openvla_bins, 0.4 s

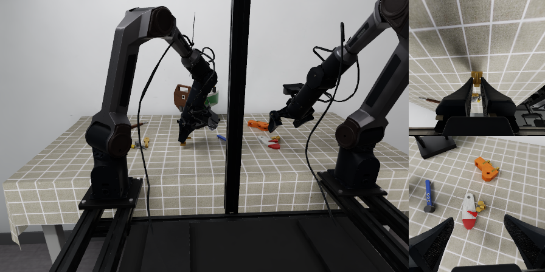R 271 -35 891, -23 57 79, 92 -14 37, 100. L -73 5 888, -35 86 38, -2 40 -92, 14. Camera 375, 0 -93 -37

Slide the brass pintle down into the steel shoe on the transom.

122 127 132 128 125 127 255 124 122 126 141 129 120 0
